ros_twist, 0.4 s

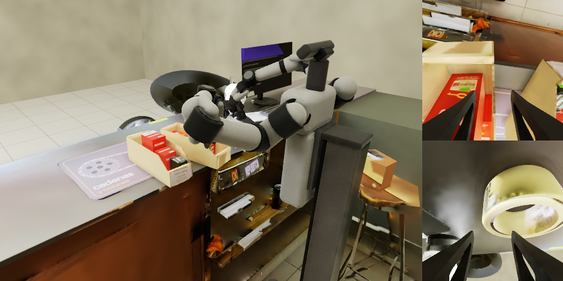R 544 -250 68, 41 -15 -90, 35 94 0, 49. L 323 132 108, 16 3 -99, -13 99 1, 45. Camera -430 939 615, 62 -67 -41, -73 -68 0

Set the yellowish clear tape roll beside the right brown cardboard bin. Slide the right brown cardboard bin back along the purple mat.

right_twist: {linear: {x: 0.007, y: 0.001, z: -0.074}, angular: {x: 0.01, y: 0.01, z: 0.00}}
right_gripper: {position: 0.009}
left_twist: {linear: {x: 0.009, y: 0.003, z: -0.089}, angular: {x: 0.00, y: -0.01, z: 0.01}}
left_gripper: {position: 0.000}
